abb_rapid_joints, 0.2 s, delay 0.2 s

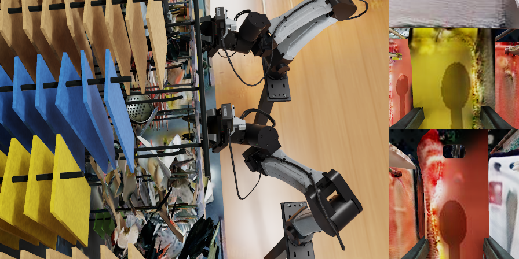R joints 20 49 23 50 20 -8, 306 -232 779, 93 -4 38, -4 -100 0, 43. L joints -53 81 42 73 -47 25, 315 65 802, 92 -1 38, -2 -100 1, 43. Camera 327 534 1895, -2 -39 -92, -100 6 0
T_ROB_R: MoveAbsJ [20.1,49.1,22.5,50.0,20.5,-8.5], vmax, fine, tool0;
T_ROB_R: g_MoveTo 42.9;
T_ROB_L: MoveAbsJ [-52.9,80.7,42.0,72.5,-47.2,25.4], vmax, fine, tool0;
T_ROB_L: g_MoveTo 43.4;

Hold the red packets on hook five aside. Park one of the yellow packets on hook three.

T_ROB_R: MoveAbsJ [15.3,46.7,20.7,48.4,14.0,-5.6], vmax, fine, tool0;
T_ROB_R: g_MoveTo 0.0;
T_ROB_L: MoveAbsJ [-53.1,81.4,42.4,72.5,-48.1,26.6], vmax, fine, tool0;
T_ROB_L: g_MoveTo 0.0;
